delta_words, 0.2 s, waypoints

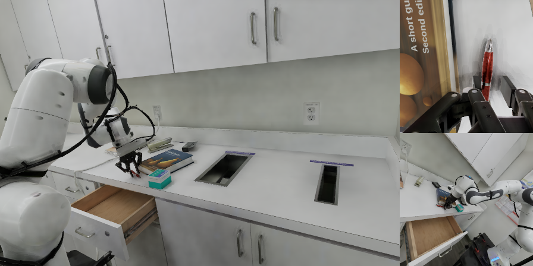R -385 479 1057, 14 99 8, -76 16 -63, 31. Camera 497, -3 28 96, 99 12 0

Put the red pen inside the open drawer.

R right 1 down 4 away 6 tipaway 2 cw 1 close 13
